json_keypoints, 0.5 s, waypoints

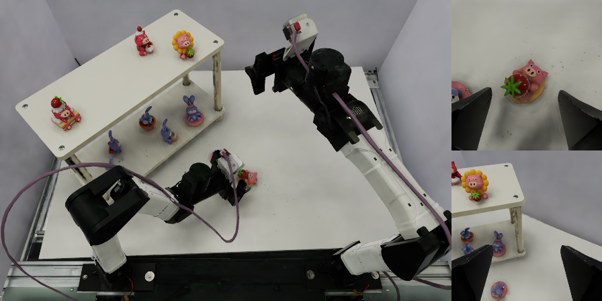R 384 -84 418, 86 50 -9, 50 -87 1, 82. L 274 -31 57, 55 -78 -30, -82 -57 0, 83. Camera -165 9 952, 51 0 -86, -1 -100 0
{"right": {"points": [280.9, -144.0, 428.6, 358.7, -39.8, 417.6, 410.0, -128.4, 418.2]}, "left": {"points": [208.5, 62.8, 92.6, 232.4, -60.5, 57.3, 316.4, -1.5, 57.2]}}

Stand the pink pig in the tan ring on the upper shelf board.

{"right": {"points": [280.9, -143.9, 428.6, 358.5, -39.4, 417.8, 410.2, -128.7, 418.4]}, "left": {"points": [233.2, 26.2, 60.7, 257.0, -98.3, 29.1, 341.8, -39.5, 29.9]}}
